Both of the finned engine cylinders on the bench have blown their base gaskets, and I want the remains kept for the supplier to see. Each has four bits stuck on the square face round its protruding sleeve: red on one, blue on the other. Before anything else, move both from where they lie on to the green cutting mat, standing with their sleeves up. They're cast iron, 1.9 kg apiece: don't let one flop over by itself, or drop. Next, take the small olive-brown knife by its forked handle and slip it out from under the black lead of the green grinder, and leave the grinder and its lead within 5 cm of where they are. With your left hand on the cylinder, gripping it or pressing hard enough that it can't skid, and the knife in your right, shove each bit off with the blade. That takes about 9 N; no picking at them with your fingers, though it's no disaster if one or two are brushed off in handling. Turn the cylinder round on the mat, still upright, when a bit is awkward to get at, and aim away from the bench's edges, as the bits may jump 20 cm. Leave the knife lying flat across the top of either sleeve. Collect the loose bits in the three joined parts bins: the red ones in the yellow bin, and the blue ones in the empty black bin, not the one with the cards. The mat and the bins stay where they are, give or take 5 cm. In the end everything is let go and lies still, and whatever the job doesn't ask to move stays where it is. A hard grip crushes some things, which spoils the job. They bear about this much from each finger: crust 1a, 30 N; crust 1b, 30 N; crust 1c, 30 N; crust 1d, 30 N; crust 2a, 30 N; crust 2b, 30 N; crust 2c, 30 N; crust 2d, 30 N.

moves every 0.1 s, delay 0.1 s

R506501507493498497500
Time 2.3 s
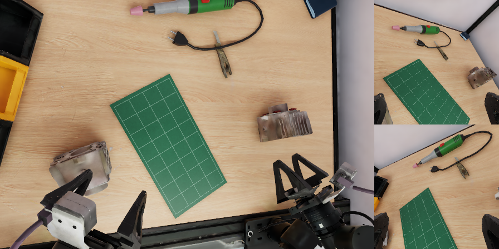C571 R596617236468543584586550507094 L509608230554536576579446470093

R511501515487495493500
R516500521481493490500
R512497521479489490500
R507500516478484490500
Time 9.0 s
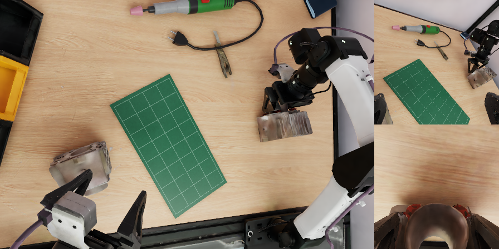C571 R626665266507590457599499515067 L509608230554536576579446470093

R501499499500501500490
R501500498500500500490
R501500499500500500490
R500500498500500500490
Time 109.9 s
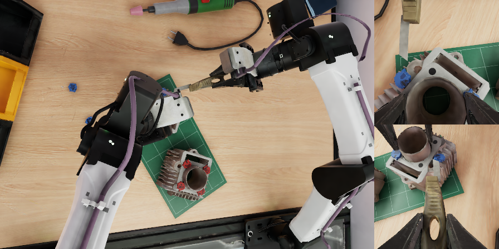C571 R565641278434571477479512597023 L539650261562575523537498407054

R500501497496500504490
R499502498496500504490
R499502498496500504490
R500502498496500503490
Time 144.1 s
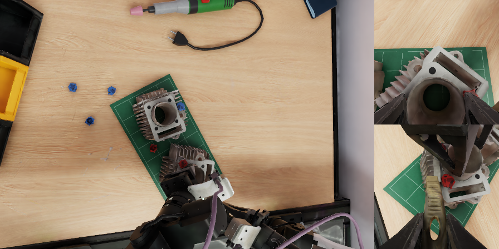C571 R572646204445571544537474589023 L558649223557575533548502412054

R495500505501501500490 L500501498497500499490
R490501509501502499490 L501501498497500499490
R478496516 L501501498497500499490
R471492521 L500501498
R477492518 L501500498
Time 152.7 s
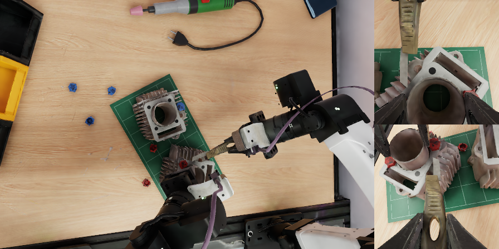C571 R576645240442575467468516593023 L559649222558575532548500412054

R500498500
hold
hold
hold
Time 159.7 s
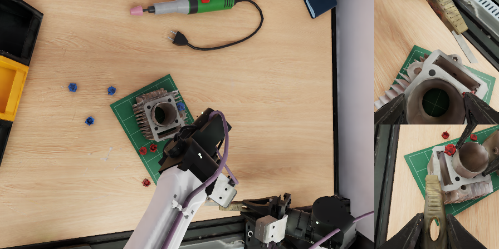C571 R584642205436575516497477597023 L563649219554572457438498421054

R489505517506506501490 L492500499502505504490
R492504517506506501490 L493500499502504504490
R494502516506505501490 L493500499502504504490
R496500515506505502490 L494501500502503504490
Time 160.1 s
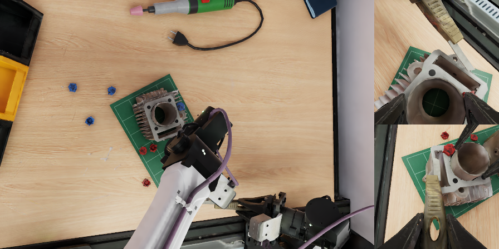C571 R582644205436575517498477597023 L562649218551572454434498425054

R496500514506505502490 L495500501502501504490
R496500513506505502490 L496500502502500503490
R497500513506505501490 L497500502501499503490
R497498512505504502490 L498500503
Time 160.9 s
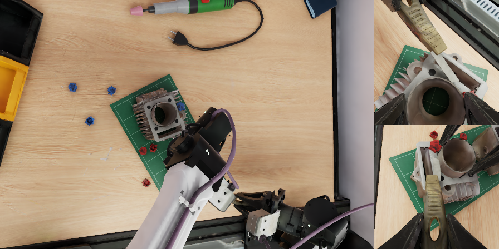C571 R581644209437574523502473596023 L561649218548574454432498427054

L499500503
L499500503
L499500502
hold
R498502500
R497504500500500501490
R496507500
R496508499499501501490
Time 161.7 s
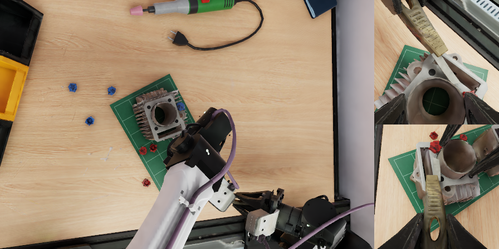C571 R581645209436573523502472596023 L561649218548574454432498427054

R498506499
R499504499
hold
hold
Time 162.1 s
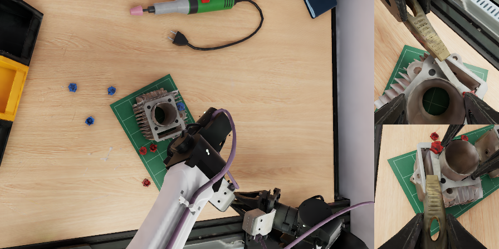C571 R580646209435573523502472596023 L561649218548574454432498427054

R494501501
R488501502
R475498504
R465494506
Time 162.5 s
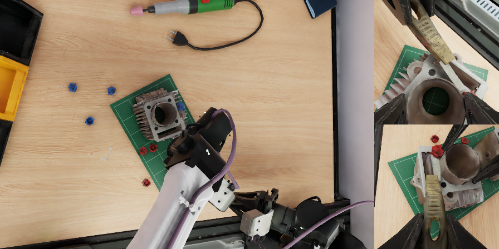C571 R577647208435573521501473596023 L561649218548575454432498427054

R472492508
R480492509500503501490 L502500500
R500492504500502504490 L507500499497497497490
R514491500501501504490 L509500499496497497490
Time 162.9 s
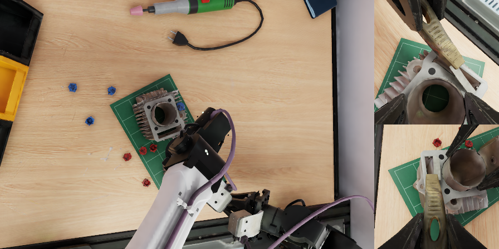C571 R573646208439576521501474597023 L559649218545577455431498427054

R523490497501501504490 L509500499497497497490
R521494494 L508500499498500496490
R522500489498497500490 L506501499499502496490
R520503489497496499490 L505501499500503495490
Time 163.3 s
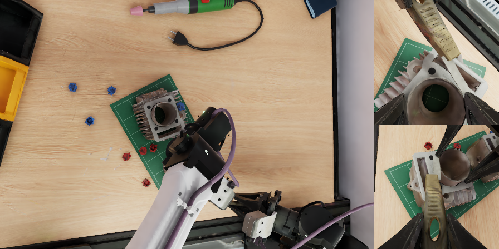C571 R578642210434571527507471595023 L560649219547577456436495423054

R520503488497496500490 L505501499500504495490
R517504485497495500490 L504502499500504495490
R514506484496494500490 L504501499500503495490
R512506484495494499490 L504501499500503495490
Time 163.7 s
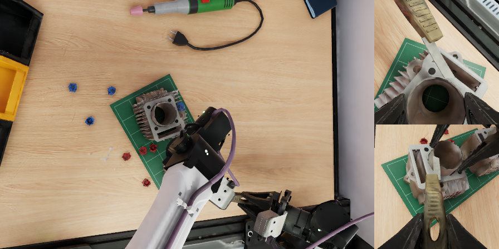C571 R583641210433569529509469595023 L560649219547577456436495424054

R511505485495494500490 L504501499500503496490
R510504485495494500490 L505501499500503496490
R509502485496494501490 L505501499500502497490
R506501486497494501490 L504501499
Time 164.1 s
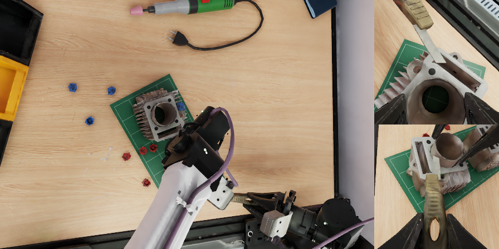C571 R587641209433569528509470595023 L560649218547575454434496425054

R502501486497494501490 L504501500
R500501487497495501490 L503501500
R499501489496495500490 L502501500
R500501490496496500490 L502501501
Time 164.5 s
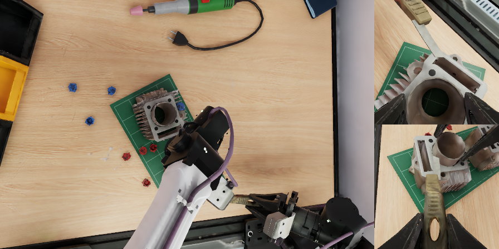C571 R588641208432568527507470595023 L560649218548575453434496425054

R500502490496496500490 L502501501
R500501492496497500490 L502501501
R500500495 L502501501
R499499498 L502501501
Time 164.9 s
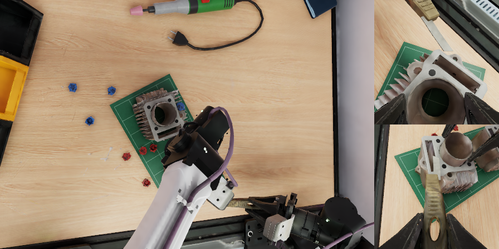C571 R588642206432569522504473596023 L560649218548575453434496425054

R499498500 L502501501
R499496502 L502501501
R499496502 L502501501
R499496502 L502501501
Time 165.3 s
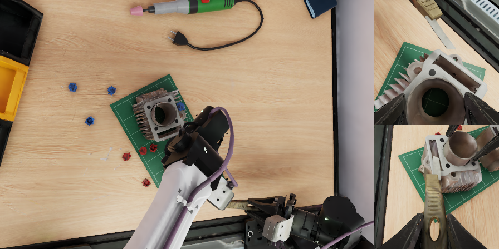C571 R588642205432570522504474596023 L560649218548575453434496425054

L502501501
L502501501
L502501501
L501500500502500499514
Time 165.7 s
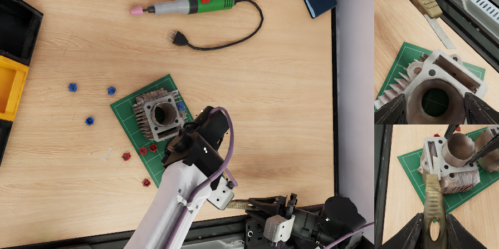C571 R588641206432570522504474596023 L560649218548574453434496425054

L500500500502500499506
L500500501502500500513
L497499505505500502505
L495498507506500503516
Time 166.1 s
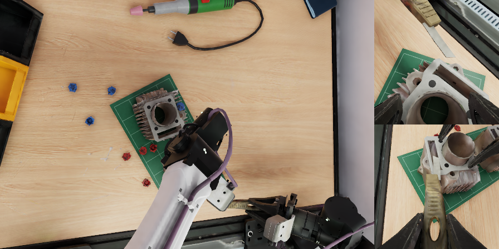C571 R588641206432570522504474596023 L562649216550571450433495426068

L494498508506500503511
L489485513507500503512
L485471518507500503506
L486471517507500503500
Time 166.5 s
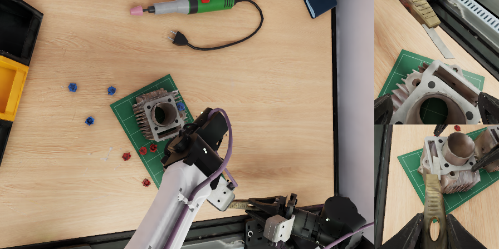C571 R588641206432570522504474596023 L562648216550571450433494426083

R504491502497505505490 L479466518508497504483
R508482502494509510490 L470467514507494506483
R494482508491513515490 L458471512508488509465
R476488509488511517490 L451475513511483511475
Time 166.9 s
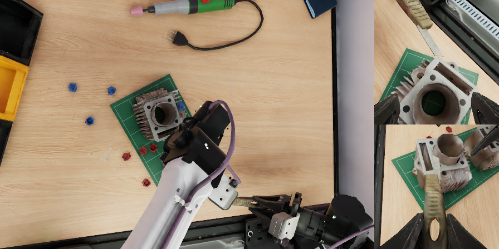C571 R590637209430566529517476596023 L558640219551572452436494423058

R471496503490505514490 L457485510510485511485
R467501511490508514490 L457495508508484513500
R469504522490514512490 L458502510507483514500
R469505525491515511490 L458505510507483514500
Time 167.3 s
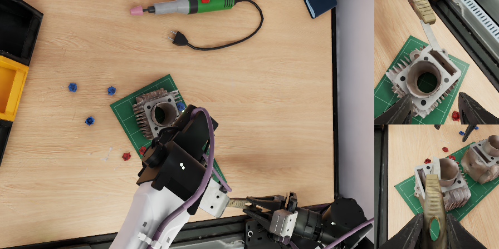C571 R580635210422558524521488597023 L548636219552576462448493415043

R465507526493514510490 L455501512509481513500
R465508529495515510490 L454498513511480513500
R470508526498512509490 L459500513510482512500
R470511524500510507490 L455500514510480513500
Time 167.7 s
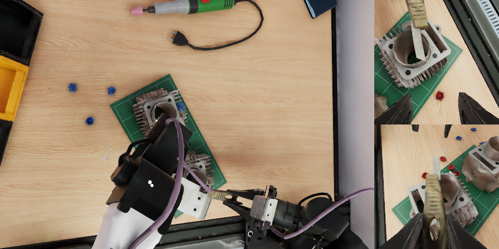C571 R568639214421556523528500596023 L537636219551582472464491407043

R469512524503508506490 L451502514510479515500
R477507519504506505490 L446503514509477516500
R487504512504504504490 L449501513510478515500
R498497509505505504490 L454501511508481515500
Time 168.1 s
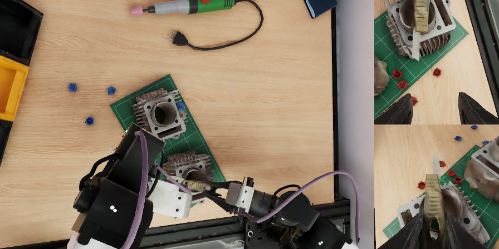C571 R560645218421557524532503595023 L526636221548587486482493402043

R501492506506504504490 L465503508506486513500
R502497504504503502490 L468504507505488512500
R504501503503503501490 L469505505505489512500
R503502501 L468504505505489511500
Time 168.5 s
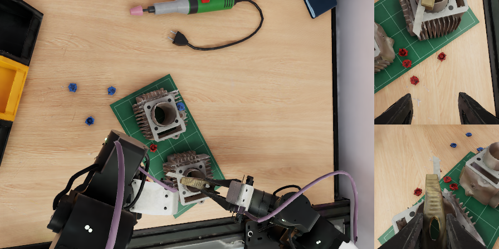C571 R560642219420552528533501594023 L520636222544589492493494400043

R503502500 L471502505505490510500
L473502505505491510500
L474503505504492510500
L473503504504492510500
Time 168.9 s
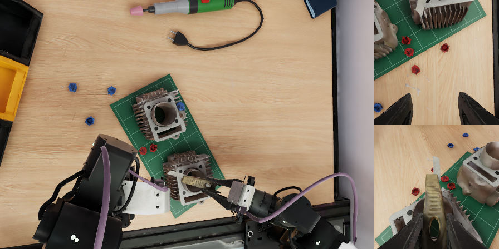C571 R561642220420552530535499594023 L517636222542590496499496400043

L473502504504492510500
L476502503504493509500
L479501503504495508500
L482502503504496508500
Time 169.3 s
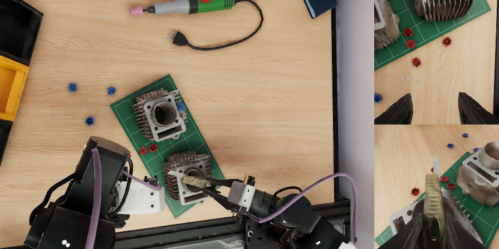C571 R561643220420552530535499594023 L514637222540591498504496400043

L483502503504496508500
L483502503504497508500
L484501503504497507500
L486500503503497506500
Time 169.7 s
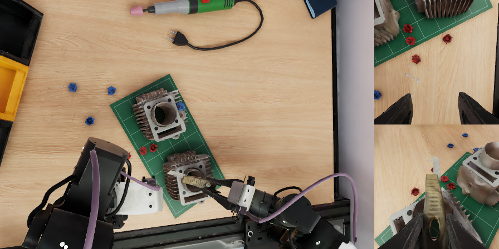C571 R561643220420552530535499594023 L512637222538592500505498400043

L489501502502498505500
L493502501501499504500
L496502501
hold
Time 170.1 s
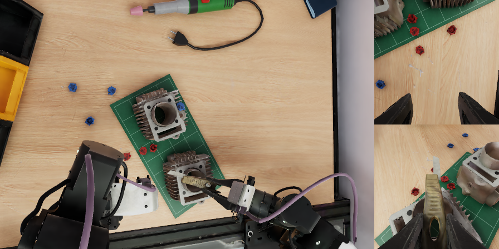C571 R561643220420552530535499594023 L509637223534594502507500400043

hold
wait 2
R499505500
R498508500
R497510501
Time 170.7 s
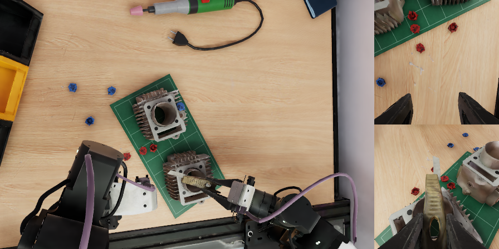C571 R561644219420552530535500594023 L509637223533594502507500400043

R496507502501499502490
R496502503502499502490
R496500503502500503490
R497501502
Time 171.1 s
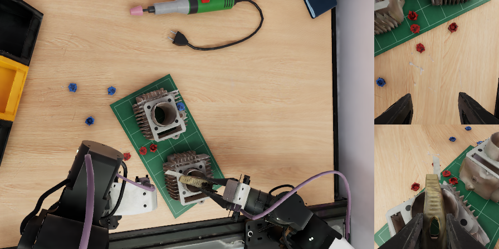C571 R560647219420553529535500594023 L509637223533594502507500400043

R498501502
R498500502
R499501501500500500514
R499501501500500500506
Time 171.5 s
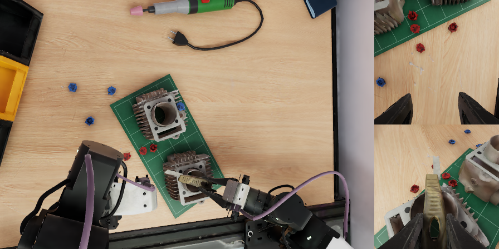C571 R560647220420551530534499594024 L509637223533594502507500400043

R499501500500500500512
hold
R500501500500500500511
R500500500500500500506
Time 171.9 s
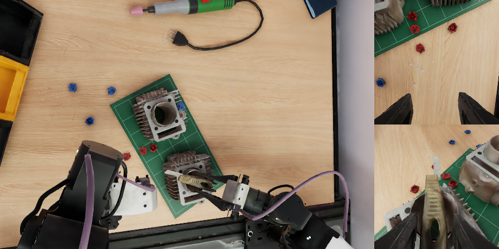C571 R560647220419551530534499594038 L509637223534594502507500400043

hold
hold
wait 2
R504492499 L507501506500494499500
R508483497 L514501512501488497500
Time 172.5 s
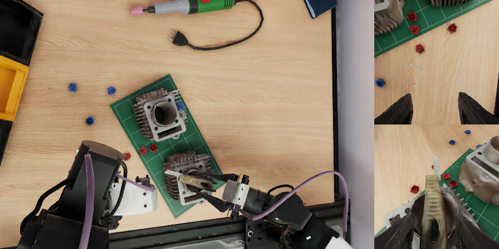C571 R560647220419551530534499594041 L509637223534594502508500400043

R520475495 L520512517501484496500
R529468494 L523523520501482496500
R530470494 L521526519501484496500
R534477492498498498500 L518529519503486497500
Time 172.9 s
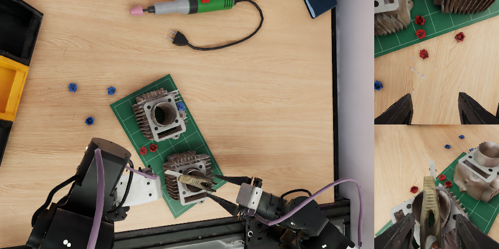C571 R567638220419547535538498592041 L513643225536593504522496402043

R536483489496497496500 L515530520505488497500
R540485489495498495500 L514534519506490498500
R539483495496500496500 L513536519506491498500
R536484500495502496500 L513536520507492498500
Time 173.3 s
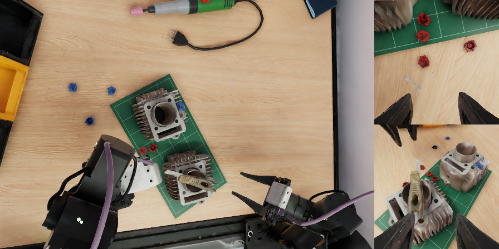C571 R579632222423550539544498590041 L516655227537593507531495405043

R534487506494504496500 L513534521507492498500
R532488509494506496500 L511521519507494498500
R531487513494507496500 L509508518508496499500
R529487514495508497500 L508498516508498499500
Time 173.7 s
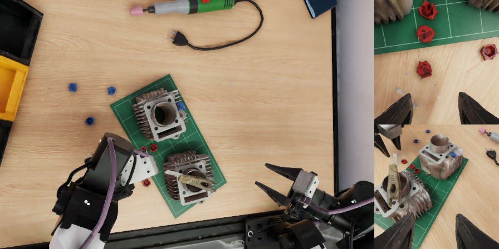C571 R591629228431555546555499583041 L517664229538592509536495407043

R529485516496509497500 L506497512507499500500
R529485517497509497500 L505498509505499500500
R528485516497509497500 L504498507504499501500
R520487511498506498500 L503499506503499501500
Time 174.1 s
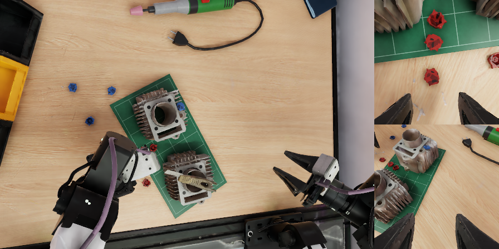C571 R601625235440560553566500575041 L519663231538591513537498407043

R516489509498505498500 L501499504
R515490507498504498500 L500499503
R516489509499505498500
R516490508499505498500
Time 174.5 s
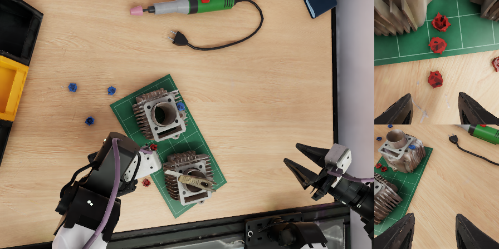C571 R606623239444562556571501570041 L519664232537592515538500407043

R512491506499504498500
R510491505500503498500
R510491504500503498500
R510492504500503498500
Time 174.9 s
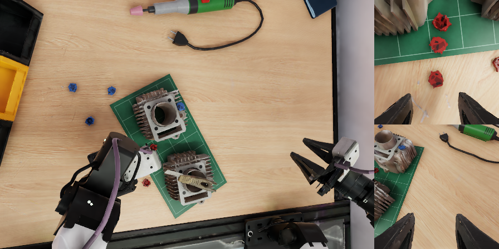C571 R609623241447563557574501567041 L519664232537592515538500407043

R510491504500503498500
R509491504500503498500
R507492502
R505493500
